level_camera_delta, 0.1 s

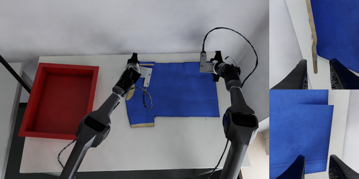R 390 988 590, 2 80 60, 0 -60 80, 27. L -10 975 580, 2 74 67, -19 66 -72, 26. Camera 1035, 0 91 42, 100 0 0

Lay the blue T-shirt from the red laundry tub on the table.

R497469499504500500501 L500497495498499500502
